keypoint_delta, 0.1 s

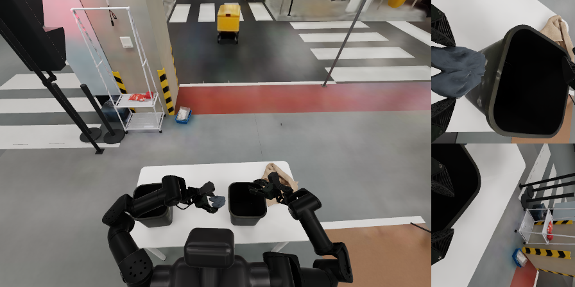R 200 1032 541, -60 56 58, 73 8 68, 48. L -13 1070 444, 59 79 18, 28 1 -96, 71. Camera 1299, -1 77 64, 100 2 0

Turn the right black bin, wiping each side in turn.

R505502466529496551559496523 L501501500489499538511500462
